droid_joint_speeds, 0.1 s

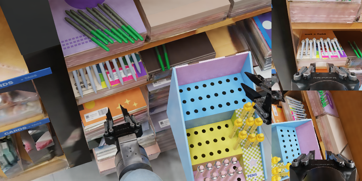R joints -96 -3 60 132 25 -32 -2, 522 -244 283, 87 24 -44, 49 -26 83, 28. L joints 37 -77 13 -106 -51 35 -63, 597 45 115, 88 3 -47, 4 -100 2, 30. Camera 115 103 1162, 44 -10 -89, -23 -97 0

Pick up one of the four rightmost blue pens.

[-0.03, -0.42, 0.00, -0.07, -0.14, -0.09, 0.03, 0.73, -0.30, -0.27, 0.13, 0.55, -0.03, -0.11, -0.04, 0.72]
